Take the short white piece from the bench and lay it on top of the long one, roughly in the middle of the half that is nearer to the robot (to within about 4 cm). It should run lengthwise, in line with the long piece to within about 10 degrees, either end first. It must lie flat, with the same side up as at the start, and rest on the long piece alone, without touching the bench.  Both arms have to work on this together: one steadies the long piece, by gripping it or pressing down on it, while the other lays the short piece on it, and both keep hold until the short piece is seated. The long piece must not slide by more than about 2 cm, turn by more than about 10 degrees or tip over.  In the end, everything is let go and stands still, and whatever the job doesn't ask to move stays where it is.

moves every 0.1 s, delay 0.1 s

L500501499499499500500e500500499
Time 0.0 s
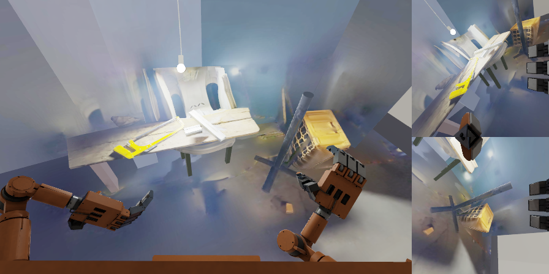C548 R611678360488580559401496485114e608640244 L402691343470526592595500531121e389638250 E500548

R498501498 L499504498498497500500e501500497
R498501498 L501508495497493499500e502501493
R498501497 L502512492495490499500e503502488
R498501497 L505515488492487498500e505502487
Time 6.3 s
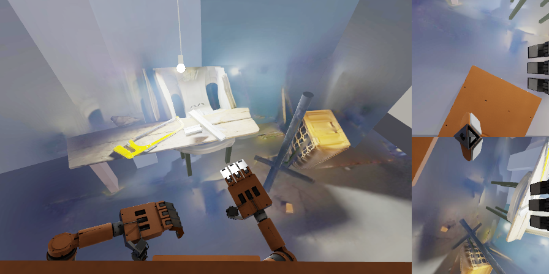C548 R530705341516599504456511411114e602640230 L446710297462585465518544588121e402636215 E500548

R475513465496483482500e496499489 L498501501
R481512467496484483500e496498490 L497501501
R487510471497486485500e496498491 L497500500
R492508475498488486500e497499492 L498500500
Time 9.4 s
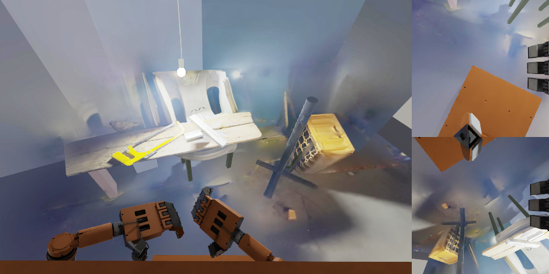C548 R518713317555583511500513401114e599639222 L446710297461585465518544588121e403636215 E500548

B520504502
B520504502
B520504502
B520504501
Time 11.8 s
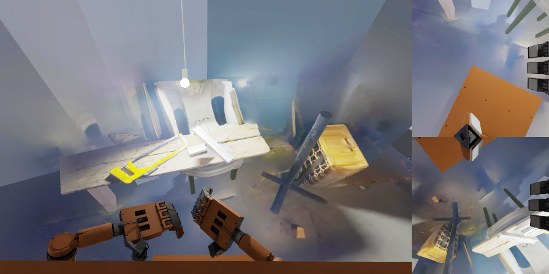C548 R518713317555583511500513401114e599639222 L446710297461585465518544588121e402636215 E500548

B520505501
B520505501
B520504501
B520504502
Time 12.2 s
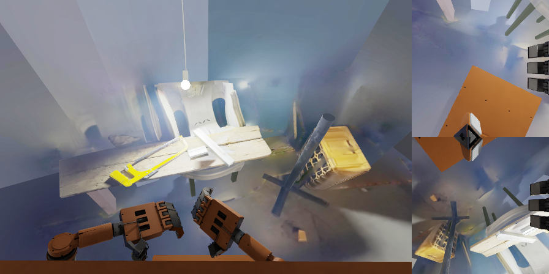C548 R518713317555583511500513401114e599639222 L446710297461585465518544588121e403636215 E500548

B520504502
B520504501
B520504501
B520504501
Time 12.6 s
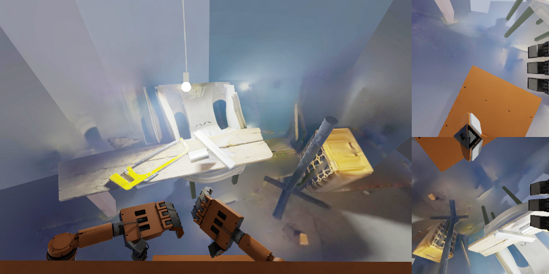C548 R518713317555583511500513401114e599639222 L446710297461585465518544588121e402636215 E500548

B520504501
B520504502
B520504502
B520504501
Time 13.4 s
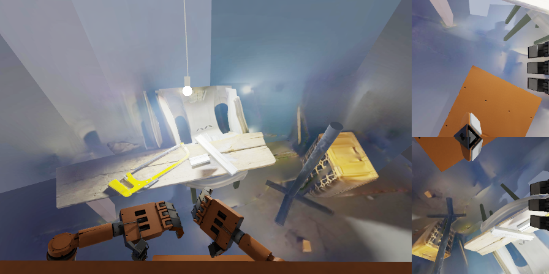C548 R518713317555583511500513401114e599639222 L446710297461585465518544588121e403636215 E500548

B520504501
B520504501
B520504501
B520505501
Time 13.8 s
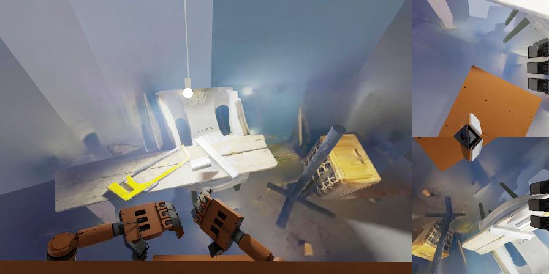C548 R518713317555583511500513401114e599639222 L446710297461585465518544588121e402636215 E500548

B520505502
B520505502
B520504502
B520504501
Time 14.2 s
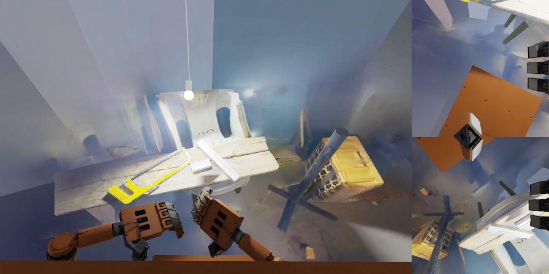C548 R518713317555583511500513401114e599639222 L446710297461585465518544588121e403636215 E500548

B520504501
B520504501
B520504501
B520504502
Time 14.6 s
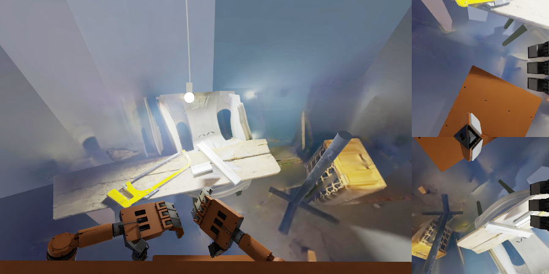C548 R518713317555583511500513401114e599639222 L446710297461585465518544588121e402636215 E500548

B520504502
B520504501
B520504501
B520504501
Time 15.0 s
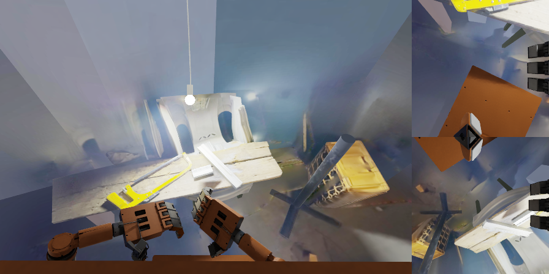C548 R518713317555583511500513401114e599639222 L446710297461585465518544588121e402636215 E500548

B520504501
B520504501
B520504502
B519504502
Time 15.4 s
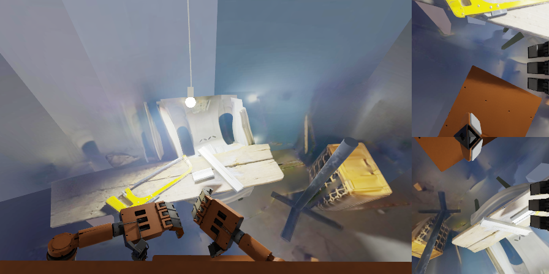C548 R518713317555583511500513401114e599639222 L446710297461585465518544588121e402636215 E500548

B519504501
B519504501
B520504501
B520504501
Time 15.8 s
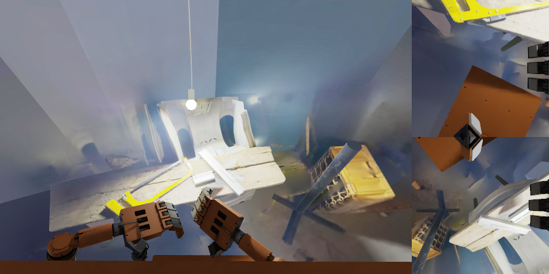C548 R518713317555583511500513401114e599639222 L446710297461585465518544588121e402636215 E500548

B520504501
B520505502
B520505502
B520504501
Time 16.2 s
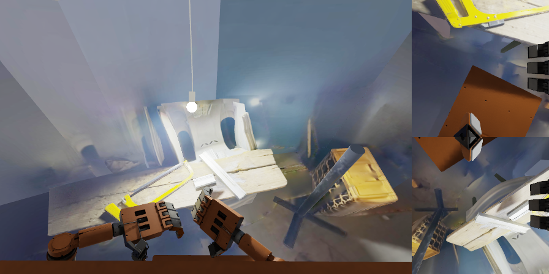C548 R518713317555583511500513401114e599639222 L446710297461585465518544588121e403636215 E500548

B520504501
B520504501
B520504501
B520504501
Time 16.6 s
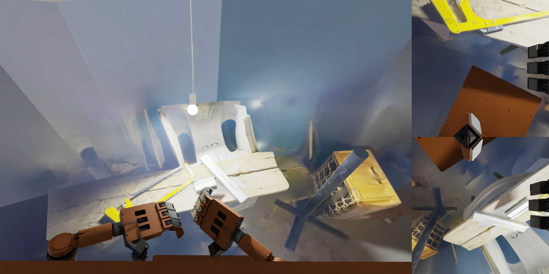C548 R518713317555583511500513401114e599639222 L446710297461585465518544588121e403636215 E500548

B520504502
B520504502
B520504502
B520504501
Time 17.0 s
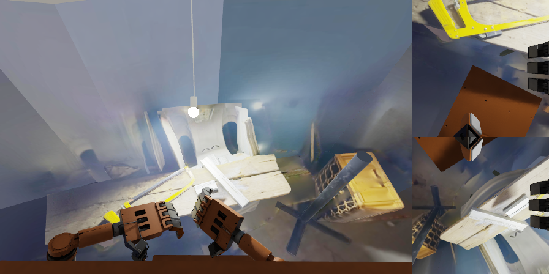C548 R518713317555583511500513401114e599639222 L446710297461585465518544588121e402636215 E500548

B520504501
B520504501
B519504501
B519504501
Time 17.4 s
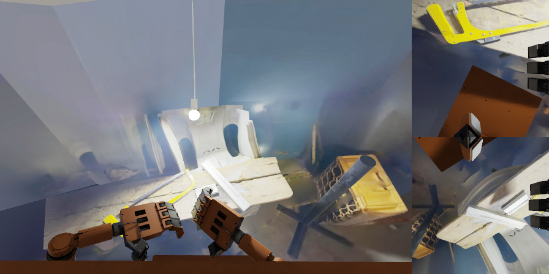C548 R518713317555583511500513401114e599639222 L446710297461585465518544588121e403636215 E500548

B519504501
B520504502
B520504502
B520505502
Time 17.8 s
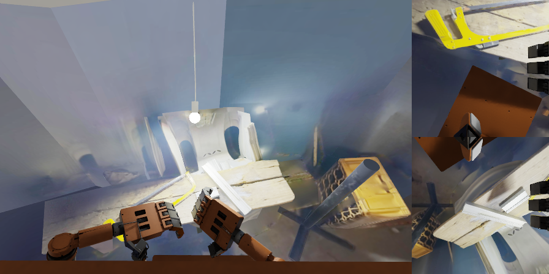C548 R518713317555583511500513401114e599639222 L446710297461585465518544588121e402636215 E500548

B520505501
B520504501
B520504501
B520504501
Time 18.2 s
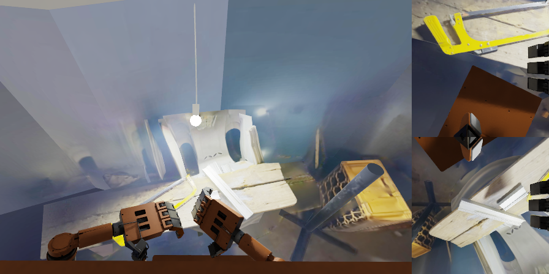C548 R518713317555583511500513401114e599639222 L446710297461585465518544588121e402636215 E500548

B520504501
B520504501
B520504502
B520504502
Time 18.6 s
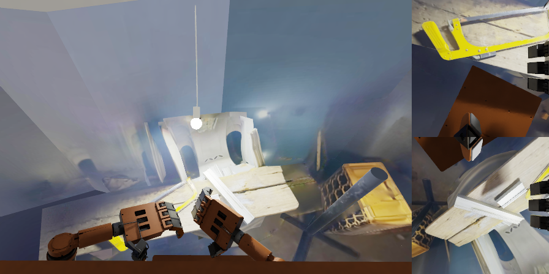C548 R518713317555583511500513401114e599639222 L446710297461585465518544588121e402636215 E500548

B520504501
B520504501
B520504501
B520504502
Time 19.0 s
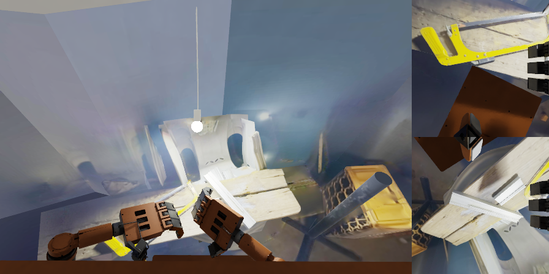C548 R518713317555583511500513401114e599639222 L446710297461585465518544588121e403636215 E500548

B520504502
B520504501
B520504501
B520504501
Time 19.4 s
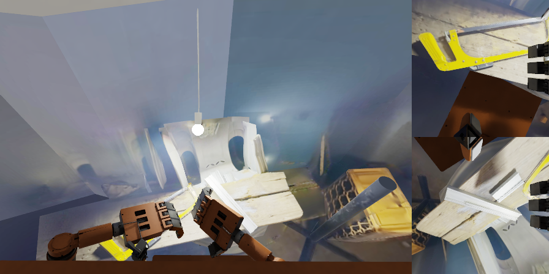C548 R518713317555583511500513401114e599639222 L446710297461585465518544588121e402636215 E500548

B520504501
B520504502
B520505502
B520505501
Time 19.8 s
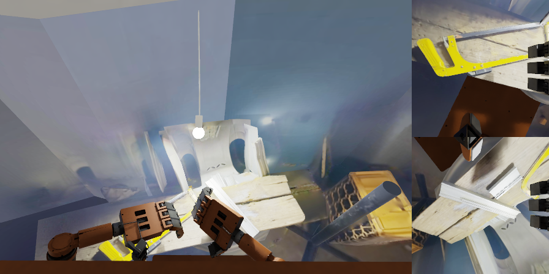C548 R518713317555583511500513401114e599639222 L446710297461585465518544588121e402636215 E500548

B520504501
B520504501
B520504501
B519504501
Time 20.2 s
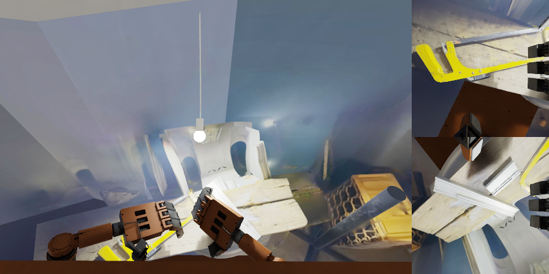C548 R518713317555583511500513401114e599639222 L446710297461585465518544588121e402636215 E500548

B519504501
B519504502
B520504502
B520504501
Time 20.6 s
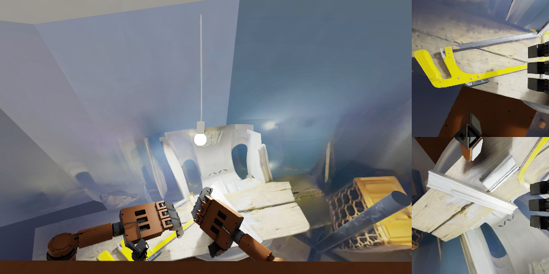C548 R518713317555583511500513401114e599639222 L446710297461585465518544588121e402636215 E500548

B520504501
B520504501
B520504501
B520504501
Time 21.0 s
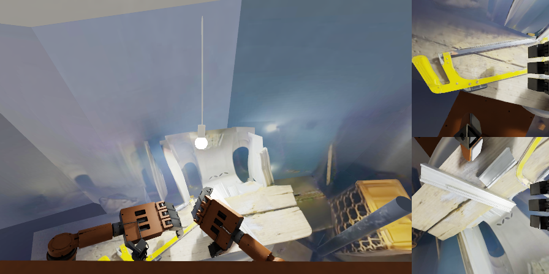C548 R518713317555583511500513401114e599639222 L446710297461585465518544588121e402636215 E500548

B520504501
B515504501
B510503501
B505502501
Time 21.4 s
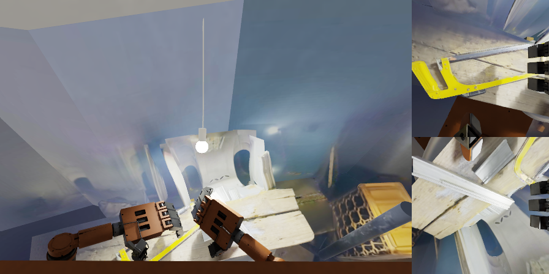C548 R518713317555583511500513401114e599639221 L446710297461585465518544588121e403636215 E500548

hold
hold
hold
R497506500499499500487
R495511500499499500487
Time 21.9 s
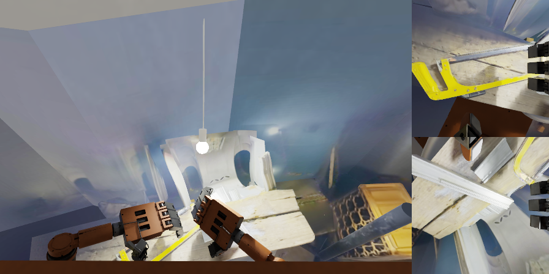C548 R517713317555583511501513401106e599639222 L446710297461585465518544588121e402636215 E500548

R495513500
R497506501
R496506501500499500478
R495510501500499500478
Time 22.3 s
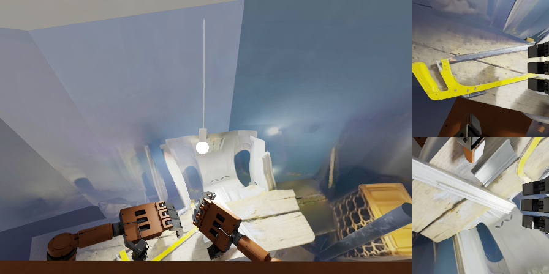C548 R516718317555583511502512401088e598639225 L446710297461585465518544588121e402636215 E500548

R496510501
R496509500500499500500
R496509500
R497508501
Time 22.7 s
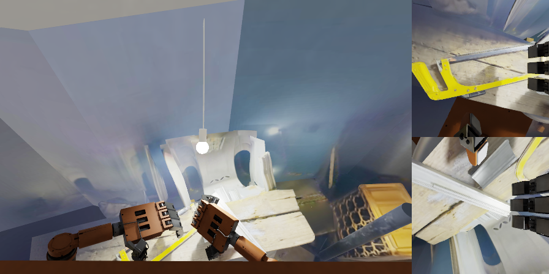C548 R515722317555582512503512401079e598640228 L446710297461585465518544588121e403636215 E500548

R497507500
R497505500
R497505501500499500500
R498505501500499500494
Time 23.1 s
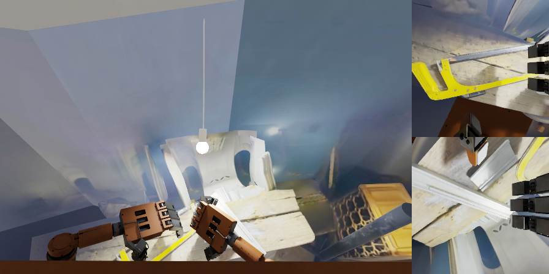C548 R514725317555582512503512401079e597640230 L446710297461585465518544588121e402636215 E500548

R499504500500500500494
R499504500
R499503500
R500503500
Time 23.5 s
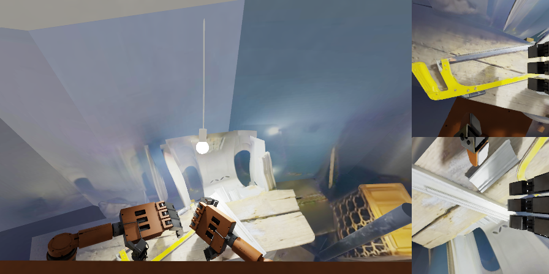C548 R513727317555582512504512401073e596640232 L446710297461585465518544588121e402636215 E500548

R499503500
R499503501
R499503500
R500502500
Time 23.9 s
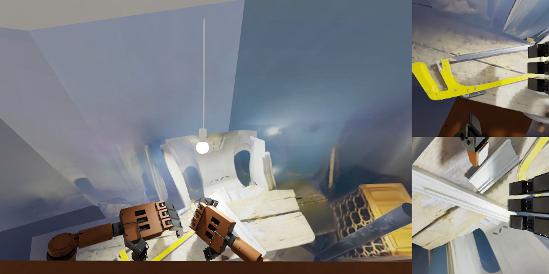C548 R513728318555582512504512401073e596640233 L446710297461585465518544588121e403636215 E500548

R500502500
R499502500
R499502500
R500502500
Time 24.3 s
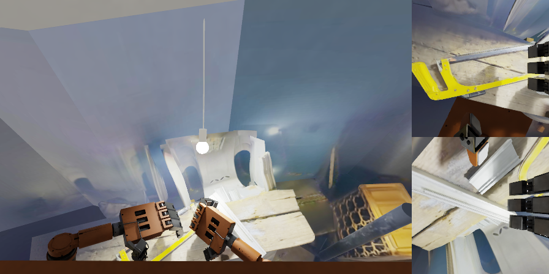C548 R513729317555582512504512401073e595640233 L446710297461585465518544588121e402636215 E500548

R500503500
R499503500
R499502500
R499502500500499500500
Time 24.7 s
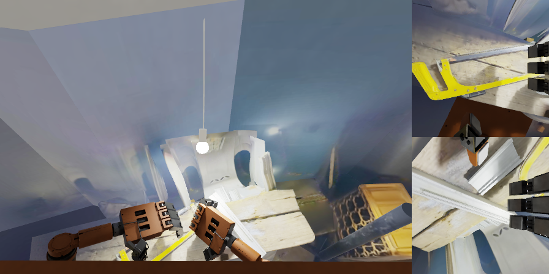C548 R513730317555582512504512401073e595640234 L446710297461585465518544588121e402636215 E500548

hold
hold
hold
hold
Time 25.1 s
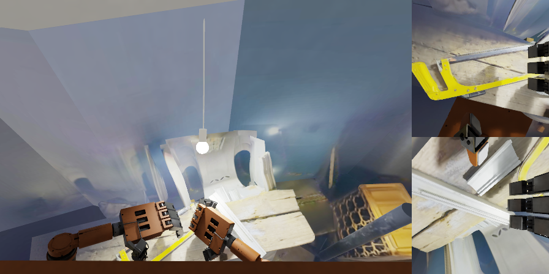C548 R512730317555583512505512401073e595640235 L446710297461585465518544588121e402636215 E500548

hold
R500501501500500500495
R500502501500500500495
R500502501
R499502501
R499502500
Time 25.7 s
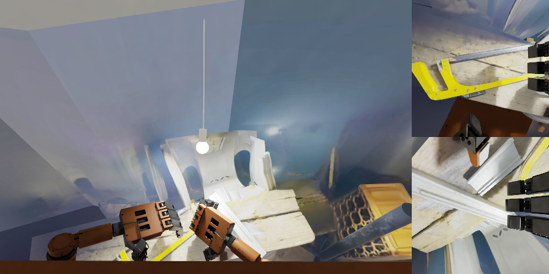C548 R513731318555582512505512401068e595640236 L446710297461585465518544588121e402636215 E500548

R499502500
R500502501
R500502501
R499502500
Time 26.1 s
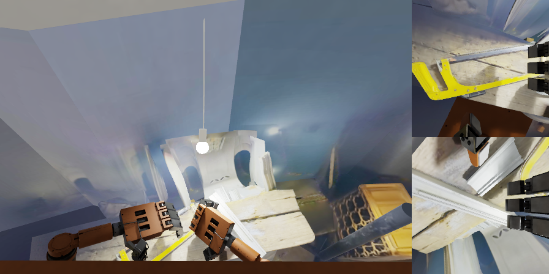C548 R512732318555582512505512401067e594640236 L446710297461585465518544588121e402636215 E500548

R499502500
R499502501
R500502501500500500494
R500502500500500500494e495499498
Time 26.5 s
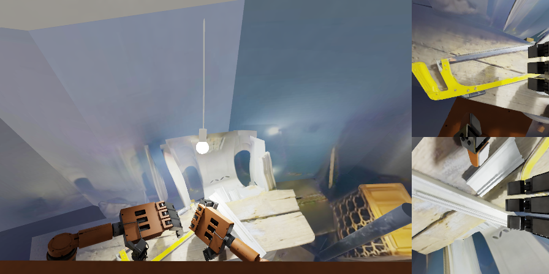C548 R512733318555582512504512401064e594640237 L446710297461585465518544588121e402636215 E500548

R500502500e495499497
R500502500
R499502500
R500502500
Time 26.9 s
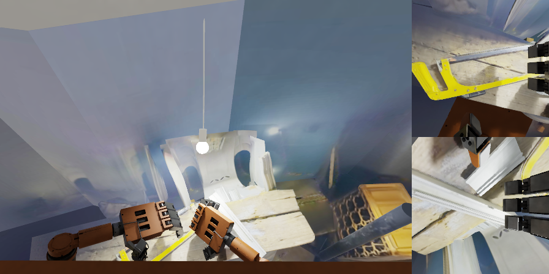C548 R512734319555582512504512401061e592640237 L446710297461585465518544588121e402636215 E500548

R500502500
R500502500
R499502500
R499502500
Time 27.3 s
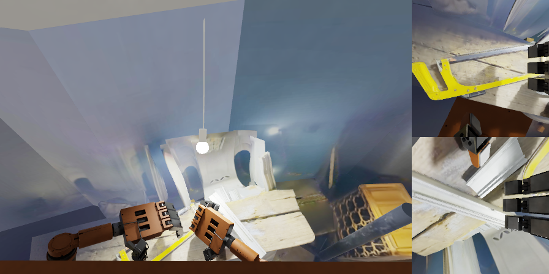C548 R512735318555582512504512401061e592640237 L446710297461585465518544588121e402636215 E500548

R500502500
R500502500
R500502500
R499502500
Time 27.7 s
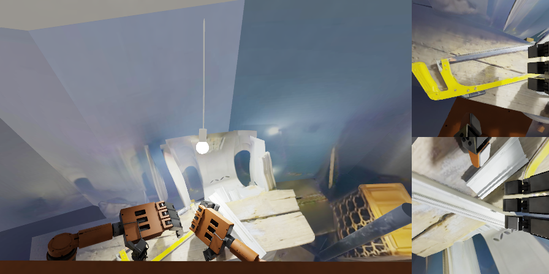C548 R512736319555582512504512401061e591640238 L446710297461585465518544588121e402636215 E500548

R499502500
R500500500
R500500500
hold
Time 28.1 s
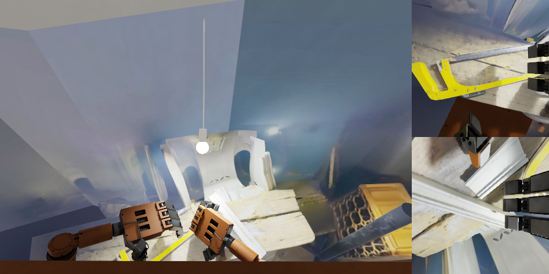C548 R512737319555582513504512401061e591640239 L446710297461585465518544588121e402636215 E500548

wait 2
R500501500500500500490
R500501501500500500490
R500501501500500500494
R499501501500500500492
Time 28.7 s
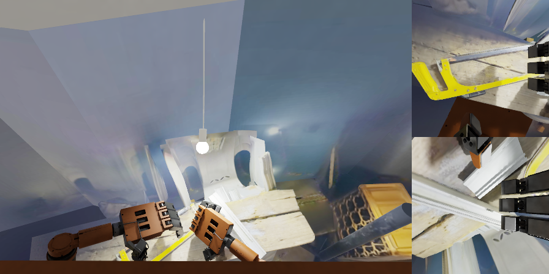C548 R512737319555582512504512401047e590640239 L446710297461585465518544588121e402636215 E500548

R500501501500500500490
R500500500500500500487
hold
hold
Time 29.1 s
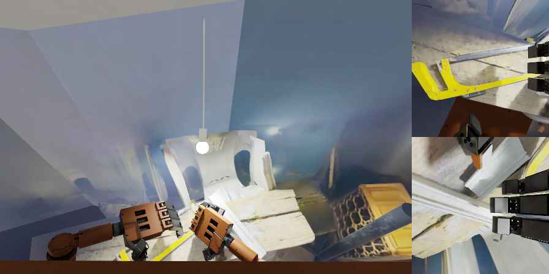C548 R512737319555583512504512401031e590640239 L446710297461585465518544588121e402636215 E500548

hold
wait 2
R500495500
R500490501
R500483500
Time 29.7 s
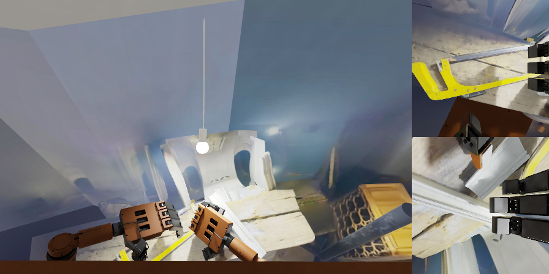C548 R511736320555583512504512401031e591640239 L446710297461585465518544588121e402636215 E500548

R500478499
R500477499
R501478500
R501488500
